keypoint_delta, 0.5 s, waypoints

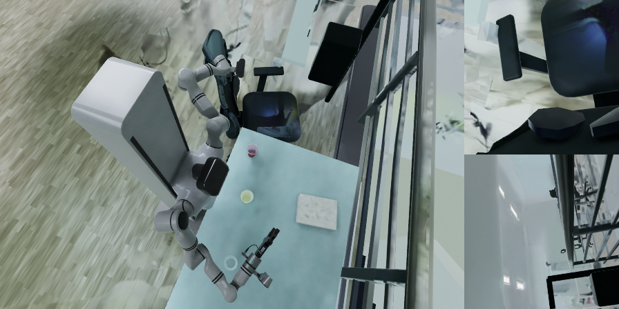R 195 1162 141, 63 -11 77, -5 98 18, 64. L -8 1168 1061, 13 84 52, -11 54 -84, 0. Camera 1454, 0 91 41, 100 0 0

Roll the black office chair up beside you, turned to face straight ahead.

R500500500500496500500505501 L408506546502484528499480526
